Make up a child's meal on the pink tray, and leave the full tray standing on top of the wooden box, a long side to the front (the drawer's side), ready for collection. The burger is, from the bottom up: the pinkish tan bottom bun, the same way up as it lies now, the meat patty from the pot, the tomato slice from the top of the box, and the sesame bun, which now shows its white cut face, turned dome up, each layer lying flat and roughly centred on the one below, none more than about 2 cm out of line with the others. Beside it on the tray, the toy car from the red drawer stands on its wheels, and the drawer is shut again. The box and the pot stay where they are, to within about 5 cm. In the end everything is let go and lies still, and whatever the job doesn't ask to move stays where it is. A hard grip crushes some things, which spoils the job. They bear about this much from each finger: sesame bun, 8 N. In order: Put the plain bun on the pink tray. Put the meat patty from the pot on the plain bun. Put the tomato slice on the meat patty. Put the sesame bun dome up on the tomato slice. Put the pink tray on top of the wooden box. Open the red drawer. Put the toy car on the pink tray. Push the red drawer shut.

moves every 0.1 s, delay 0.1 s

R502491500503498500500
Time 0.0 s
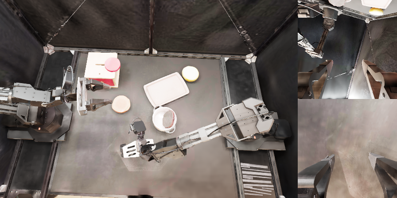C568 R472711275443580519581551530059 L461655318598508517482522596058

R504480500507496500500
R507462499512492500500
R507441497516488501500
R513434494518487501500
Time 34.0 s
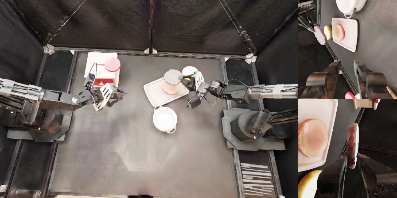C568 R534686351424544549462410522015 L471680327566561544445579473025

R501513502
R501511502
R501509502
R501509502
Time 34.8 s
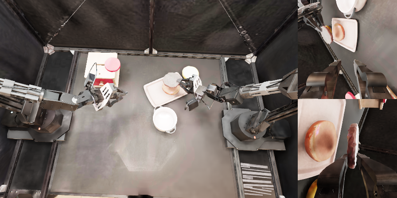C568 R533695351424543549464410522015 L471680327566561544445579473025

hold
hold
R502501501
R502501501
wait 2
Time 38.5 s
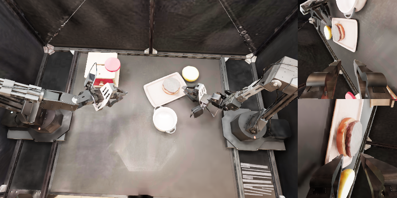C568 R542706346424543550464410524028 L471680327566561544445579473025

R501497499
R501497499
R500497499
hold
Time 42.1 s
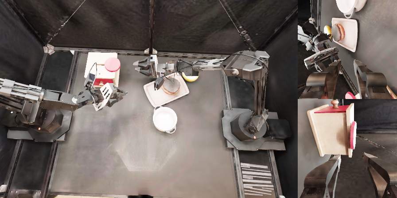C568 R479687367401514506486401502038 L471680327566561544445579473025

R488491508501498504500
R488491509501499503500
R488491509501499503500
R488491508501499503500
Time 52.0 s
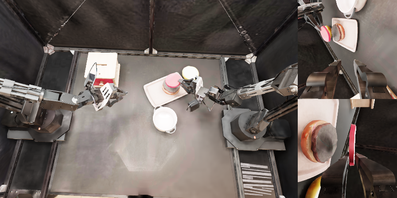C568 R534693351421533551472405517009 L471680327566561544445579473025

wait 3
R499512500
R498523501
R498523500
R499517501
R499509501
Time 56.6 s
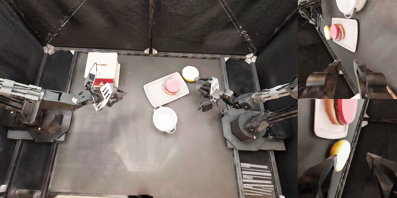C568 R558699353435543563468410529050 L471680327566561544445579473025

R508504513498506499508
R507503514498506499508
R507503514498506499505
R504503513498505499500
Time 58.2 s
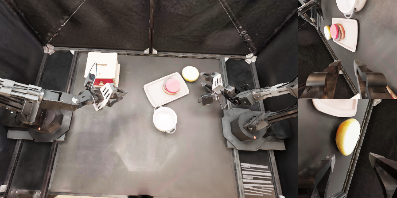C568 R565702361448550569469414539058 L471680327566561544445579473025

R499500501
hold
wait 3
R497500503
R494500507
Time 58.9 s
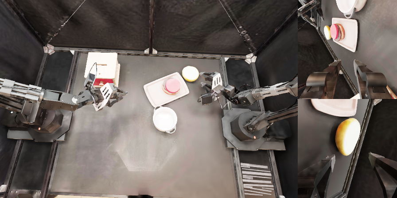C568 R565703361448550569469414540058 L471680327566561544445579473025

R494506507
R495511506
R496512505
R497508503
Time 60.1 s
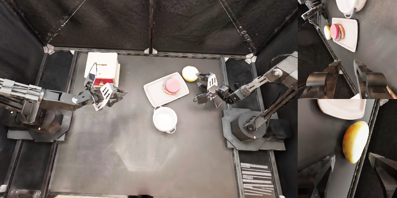C568 R563710365448550569470413539058 L471680327566561544445579473025

R502503499
R502503498
R502503499
R502503499
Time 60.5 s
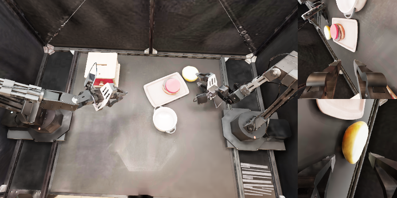C568 R562710365447549569470413539058 L471680327566561544445579473025

R502503498
R503503498
R502503499
R502503498
R500501501
R497500504
R492500511
R489500515
R488500515
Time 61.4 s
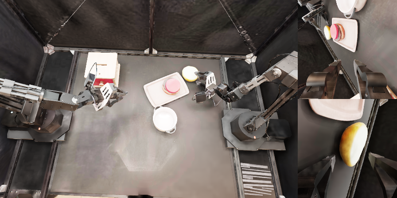C568 R561710367448550569470413539058 L471680327566561544445579473025

R490501513
R492501510
R493501508
R494501507
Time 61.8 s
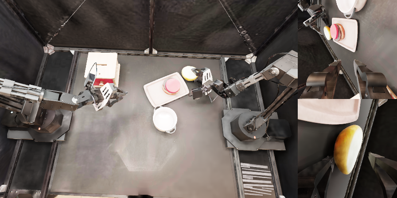C568 R557710372448550569470413539058 L471680327566561544445579473025

R496501504
R499502501500500499495
R500502500500500500495
R501502498500500500495
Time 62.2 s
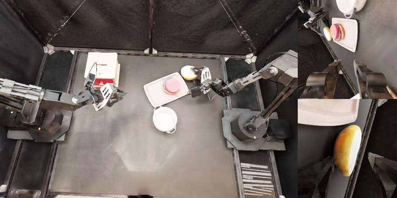C568 R556710374448550569470413540055 L471680327566561544445579473025

R501502497500499500495
R502502497500499499495
R502501496500500499495
R503500496500500500495
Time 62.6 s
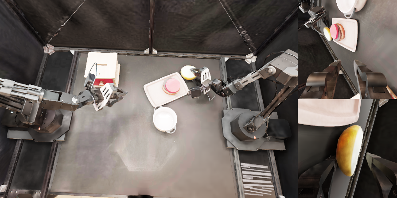C568 R556711373448550569470413540048 L471680327566561544445579473025

R503500496500500500495
R503501496500499499495
R503503495500499499495
R503502495500500499495
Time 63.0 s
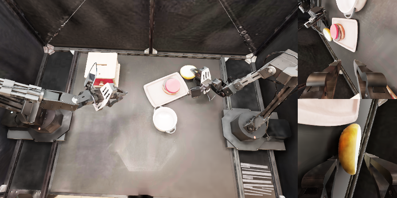C568 R556711374448549569470413539041 L471680327566561544445579473025

R503501496500500499495
R503501496500500499495
R502500496500499499495
R502501495500499499495
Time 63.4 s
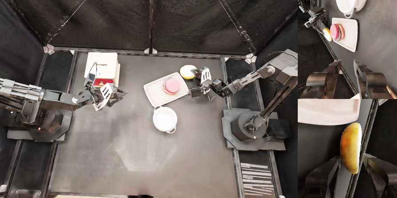C568 R557711373448549570470413540034 L471680327566561544445579473025

R501500497500499499495
R501499498500499500495
R500499499500500500495
R500498500500500500495
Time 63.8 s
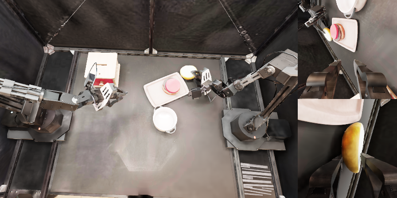C568 R557712372448550569469414540029 L471680327566561544445579473025

R499498500500500500495
hold
hold
hold
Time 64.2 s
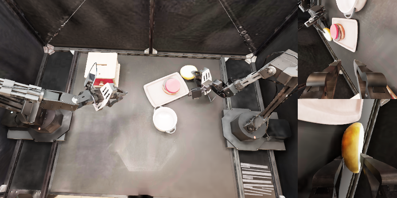C568 R557711372448551569469414540024 L471680327566561544445579473025

hold
R499500500500500500495
R500500500500500500495
R500500500500500500495
R500500500501500500495
R500500500501500500495
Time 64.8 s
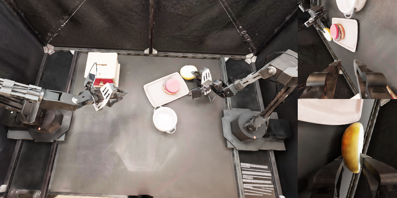C568 R557711372448550569469414540022 L471680327566561544445579473025

R500500500500500501508
hold
hold
R501501500
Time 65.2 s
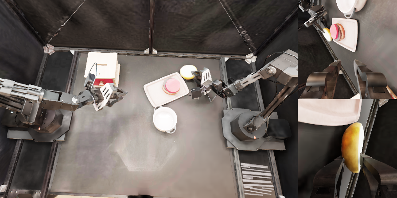C568 R557711372448550569469413539022 L471680327566561544445579473025

hold
hold
hold
R502502500
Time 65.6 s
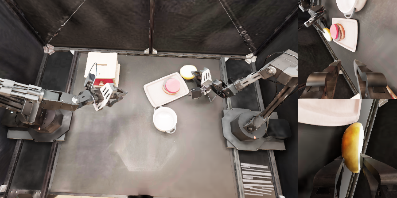C568 R557711372447550569470413539022 L471680327566561544445579473025

R502502500
hold
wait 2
R500494500
R500488500
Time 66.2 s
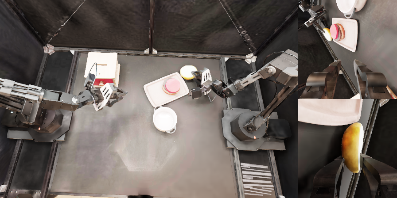C568 R557711372448550569470413540022 L471680327566561544445579473025

R499476501
R499468501
R498466500499501501500
R497467500497503502500
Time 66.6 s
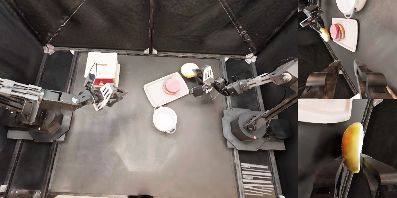C568 R557704372448551569470414541022 L471680327566561544445579473025

R496472499491507505500
R493475499487510508500
R491475500485511510500
R490475501484511511500
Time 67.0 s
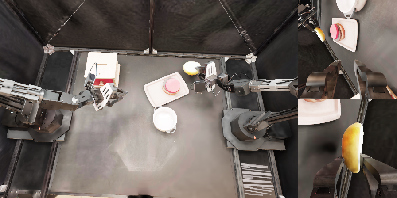C568 R558697371452557567479419554022 L471680327566561544445579473025

R489476501484511511500
R489476501484510511500
R488478500483509511500
R488478500483509511500
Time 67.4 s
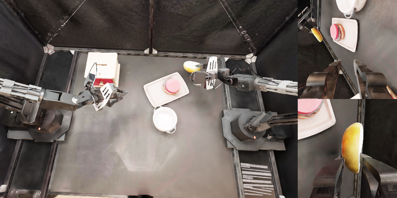C568 R557692369454565560496431572022 L471680327566561544445579473025

R487478500482509511500
R487478501482508511500
R486479500482507511500
R486481499482507511500
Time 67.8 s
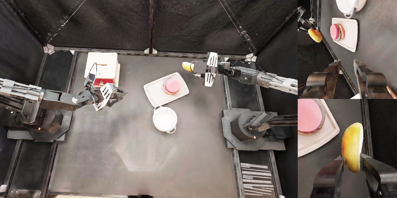C568 R554689368452573548512451586022 L471680327566561544445579473025

R485482498481506510500
R484483498481506509500
R484487497480505508500
R483488497480504508500
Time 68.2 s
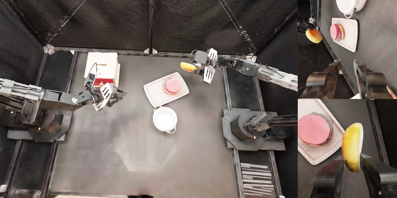C568 R550686365447578534524475594022 L471680327566561544445579473025

R484489498480503508500
R484490498480504508500
R484490498479503508500
R484490497479503508500
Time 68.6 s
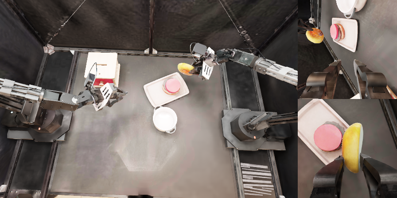C568 R546686363442580516530502595022 L471680327566561544445579473025

R484490498479502508500
R484490498480502508500
R484489498480501508500
R484490498480501509500
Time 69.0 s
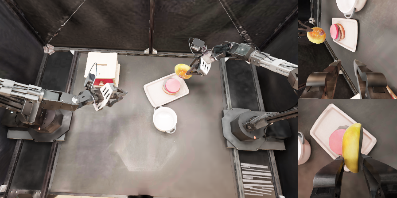C568 R543686361437577497533530589022 L471680327566561544445579473025

R485490498479500509500
R486490499479500508500
R486491499480500508500
R486491499480500508500
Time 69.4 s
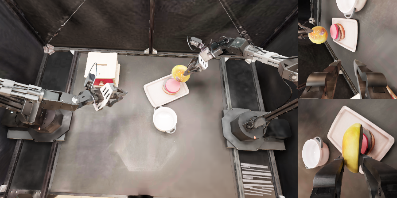C568 R540686359431570480532553579022 L471680327566561544445579473025

R487493499480500508500
R488494500480499508500
R489494501480499508500
R490495501480499509500
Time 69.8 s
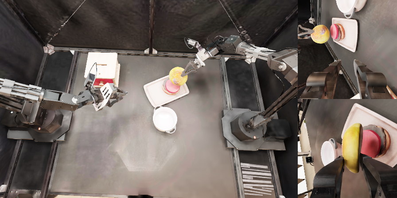C568 R537687357427558464529574560022 L471680327566561544445579473025

R490495502480499509500
R491496502480499509500
R492495502481499509500
R493496502481499509500
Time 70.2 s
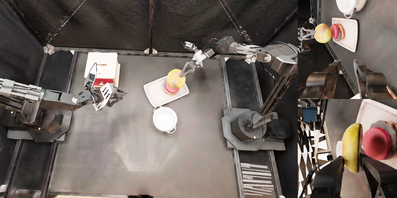C568 R535689355423540450523590537022 L471680327566561544445579473025

R494494504489499507500
R494494504489499508500
R493494503486498509500
R494494503489499508500
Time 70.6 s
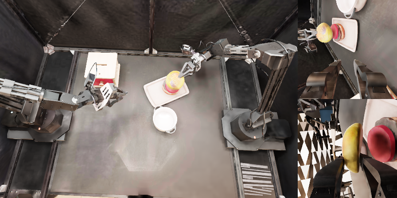C568 R534691355422525443518597517022 L471680327566561544445579473025

R495491504496499506500
R496490505501500505500
R497491505503500504500
R497491505503500504500
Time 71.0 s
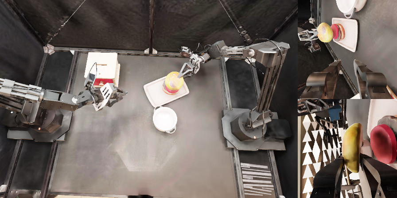C568 R533691354421515440514599506022 L471680327566561544445579473025

R497491504503499504500
R498492504503500504500
R499494502502500503500
R499496501
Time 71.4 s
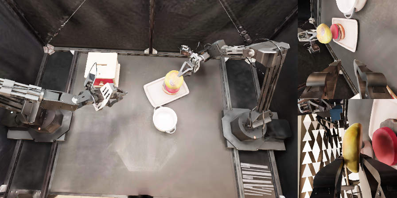C568 R532690355421514440512599507022 L471680327566561544445579473025

R500497501
R500498501
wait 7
R500507498
R500514497
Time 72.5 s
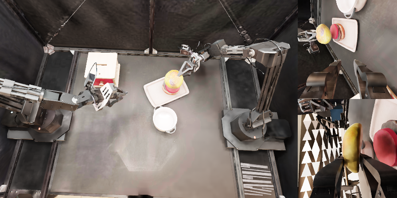C568 R532689356421513440511599508022 L471680327566561544445579473025

R500520498
R501525497
R502523498
R502521498
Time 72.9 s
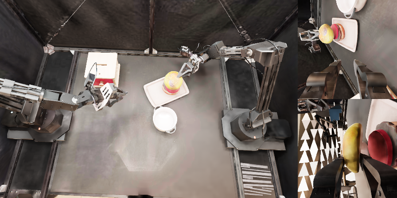C568 R532693355421514441510599510022 L471680327566561544445579473025

R502515499498500498514
R501510499499500498509
R500506498502500494514
R499504497505500490508
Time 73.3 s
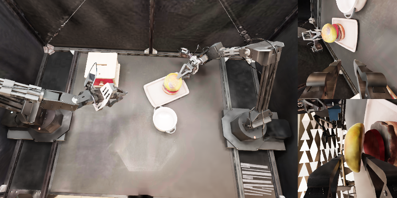C568 R532696356421515441511599510033 L471680327566561544445579473025

R498501496509500486515
R497499493511500484511
R496501490512499482506
R496503489512499482500
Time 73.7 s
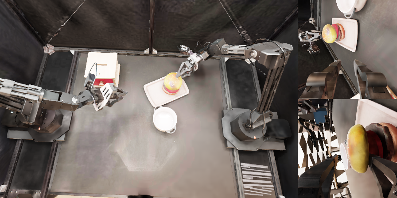C568 R532695356424533445526594521049 L471680327566561544445579473025

R497506490511499483500
R498507491511500484500
R503507496506500489500
R508506500502500494500
